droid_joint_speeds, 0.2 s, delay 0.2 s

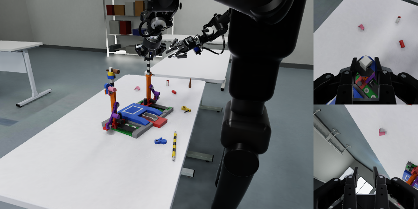R joints 57 -65 -14 67 47 40 -8, 459 -366 207, 74 52 -42, -65 40 -65, 31. L joints -109 11 31 -81 57 -9 -2, 451 -47 250, 40 -59 -70, -83 -56 0, 30. Camera 28 912 470, 34 -85 -40, -93 -37 0

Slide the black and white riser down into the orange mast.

[0.00, 0.00, 0.00, 0.00, 0.00, 0.00, 0.00, 0.64, 0.05, -0.02, 0.02, 0.01, 0.02, 0.05, 0.02, 1.00]
